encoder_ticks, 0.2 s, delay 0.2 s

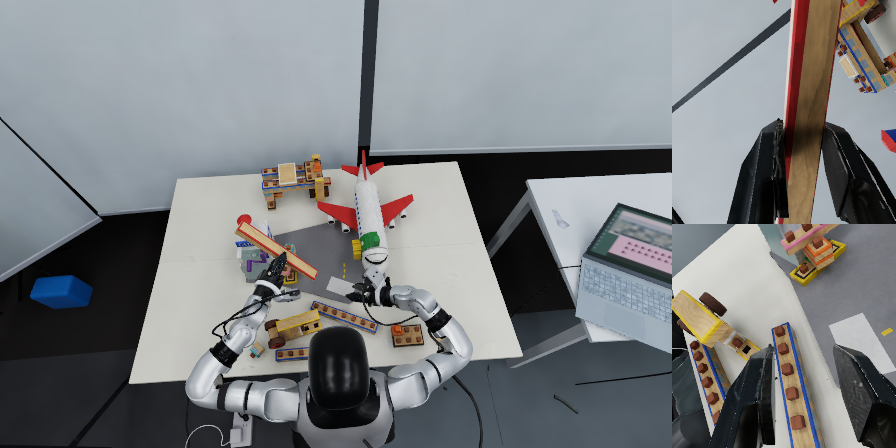R joints -40 -62 18 -17 85 51 15, 292 -55 145, 36 81 -46, 75 -55 -38, 36. L joints -35 86 -13 -35 37 11 -23, 354 134 294, 92 -39 -9, 15 54 -83, 22. Camera -83 6 1153, 52 -3 -85, -9 -100 -2
1588,1348,2257,1858,3015,2628,2215,36,1650,3023,1895,1649,2466,2177,1782,22

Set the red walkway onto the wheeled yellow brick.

1678,1345,2247,1645,2878,2534,2069,36,1650,3023,1895,1649,2466,2177,1782,7
